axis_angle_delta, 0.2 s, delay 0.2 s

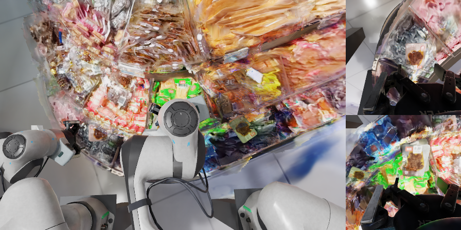R 312 6 1035, 29 6 -96, 42 89 18, 88. L 302 366 814, 25 -23 -94, 97 0 26, 78. Camera 78 9 1852, 28 -1 -96, -4 -100 0

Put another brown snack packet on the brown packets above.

right position: -0.1 0.2 -1.5; rotation: 0.61 -0.72 -0.32 1.5
left position: 0.0 0.0 0.0; rotation: 0.73 -0.24 -0.65 0.1; gripper: 7.8
